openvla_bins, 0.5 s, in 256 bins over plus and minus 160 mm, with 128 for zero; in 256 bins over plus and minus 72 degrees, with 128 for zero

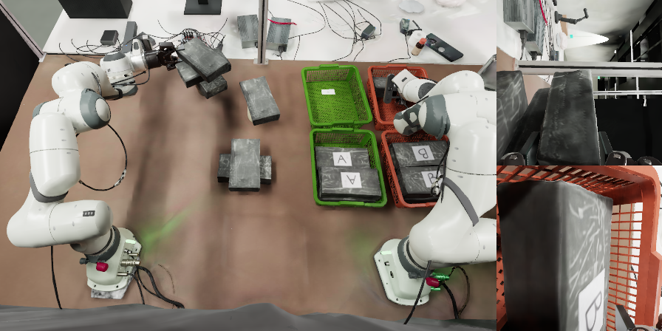R 704 -365 1328, 17 -30 94, 3 -95 -31, 88. L -287 -503 1261, 97 -22 10, -1 -44 -90, 58. Camera 1095, -1 -44 -90

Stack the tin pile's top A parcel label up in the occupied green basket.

128 131 137 128 128 128 254 128 127 127 128 128 128 25
